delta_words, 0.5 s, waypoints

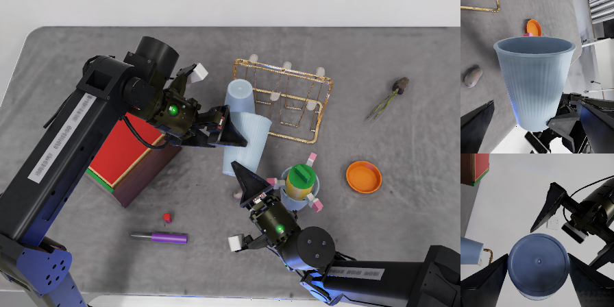R 2 627 277, -55 -17 82, -13 -95 -28, 62. L -24 588 311, 73 67 -10, 60 -71 -36, 90. Camera 864, -2 90 44, 100 3 0

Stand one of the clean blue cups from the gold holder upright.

R close 41 L right 29 down 28 near 2 cw 1 open 1
